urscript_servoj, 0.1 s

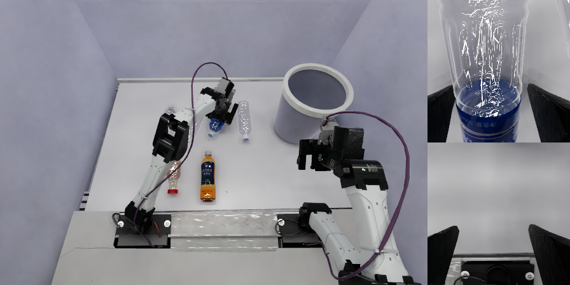R joints -3 42 51 -59 -3 -2, 188 -304 187, 64 1 -77, 1 -100 0, 86. L joints -33 146 129 -47 -4 -7, 479 7 27, 40 -19 -90, -42 -91 0, 86. Camera -113 42 851, 49 0 -87, -1 -100 0
servoj([-0.0457, 0.7356, 0.8957, -1.0323, -0.0531, -0.0290]) # right
rq_move(1) # right
servoj([-0.5795, 2.5431, 2.2458, -0.8216, -0.0641, -0.1194]) # left
rq_move(2) # left

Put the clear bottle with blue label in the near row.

servoj([-0.0457, 0.7356, 0.8957, -1.0339, -0.0531, -0.0290]) # right
rq_move(0) # right
servoj([-0.5714, 2.5562, 2.2912, -0.8096, -0.0508, -0.0998]) # left
rq_move(1) # left
